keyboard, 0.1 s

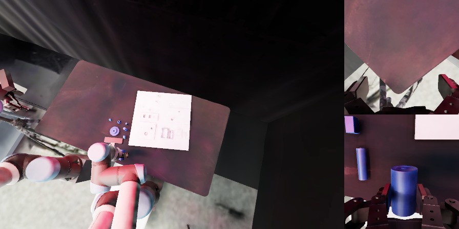R -299 911 39, 0 100 0, 100 0 -9, 30. L -723 679 281, 0 100 0, 51 0 -86, 85. Camera 976, 0 95 30, 100 0 0

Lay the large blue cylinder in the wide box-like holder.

R> d24 r3 w14 x30
